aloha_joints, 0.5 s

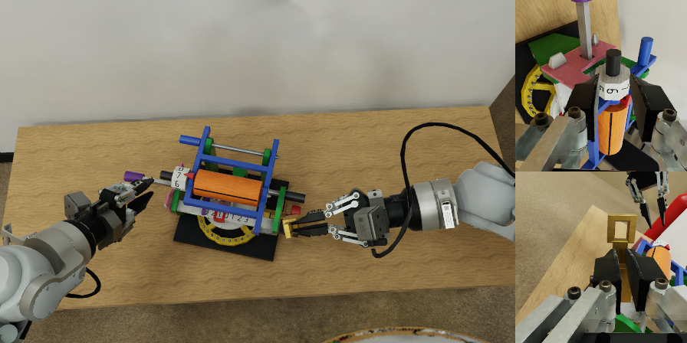R joints 13 29 -70 96 33 40 -32, 375 -34 441, -3 97 -26, 87 15 47, 12. L joints 64 -41 -30 -118 -147 6 -42, 472 215 403, 67 -45 -59, 59 -16 79, 28. Camera 129 45 1214, 41 -3 -91, -6 -100 0
[1.122, -0.722, -0.529, -2.055, -2.568, 0.108, -0.741, 0.28, 0.227, 0.499, -1.222, 1.681, 0.567, 0.705, -0.551, 0.12]

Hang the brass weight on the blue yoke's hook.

[1.122, -0.750, -0.545, -2.055, -2.553, 0.123, -0.765, 0.29, -0.151, 0.526, -1.089, 1.638, 0.744, 0.813, -0.392, 0.00]
